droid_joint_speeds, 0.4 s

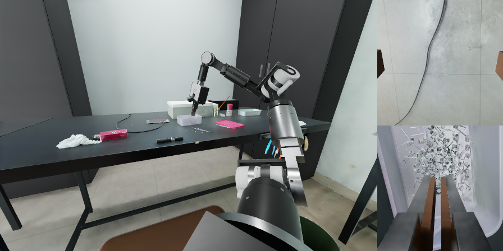R joints 69 44 -42 -63 122 107 -43, 483 -658 61, 24 2 -97, 77 -62 18, 3. L joints -44 39 4 -116 -113 100 -24, 492 470 -85, 28 4 -96, -64 -74 -21, 74. Torso joints 135. Base. Head -56 17. Camera 96 -35 208, 53 -79 -29, -83 -56 0

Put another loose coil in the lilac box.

[0.00, -0.08, -0.03, -0.15, -0.02, -0.09, 0.06, 0.97, 0.00, 0.00, 0.00, 0.00, 0.00, 0.00, 0.00, 0.00, 0.000, 0.000, 0.000, 0.000, 0.00, 0.00]
